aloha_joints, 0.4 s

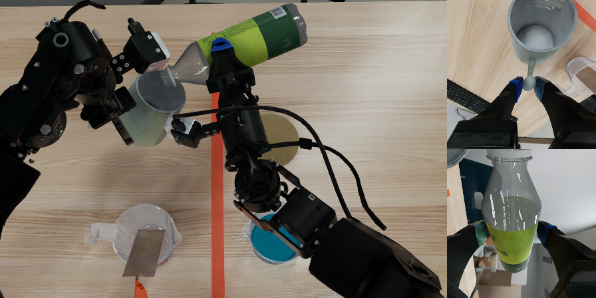R joints 35 12 -63 60 -58 -15 -32, 457 -8 209, 97 23 -2, 0 11 99, 63. L joints -62 -27 54 69 -52 -28 89, 388 147 195, 17 -1 -99, -83 -53 -14, 16. Camera 55 -10 901, 35 0 -94, 0 -100 0
[-1.074, -0.479, 0.939, 1.197, -0.915, -0.493, 1.560, 0.17, 0.604, 0.202, -1.095, 1.054, -1.013, -0.253, -0.561, 0.69]

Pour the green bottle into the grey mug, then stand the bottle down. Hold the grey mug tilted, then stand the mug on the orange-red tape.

[-1.074, -0.479, 0.939, 1.197, -0.915, -0.493, 1.560, 0.00, 0.628, 0.217, -1.142, 1.093, -1.105, -0.185, -0.630, 0.24]
